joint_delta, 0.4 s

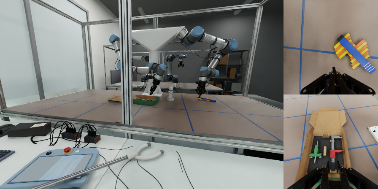R joints 25 -17 59 -114 102 -193, 422 50 94, -7 -39 -92, -98 19 -1, 30. L joints -29 -63 -108 -148 -106 103, 259 568 54, 8 -9 -99, -9 99 -9, 0. Camera 1688 256 341, -95 -23 -20, -24 97 0

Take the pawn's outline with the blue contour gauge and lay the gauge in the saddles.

R500500500500500500499 L380561549477378229500
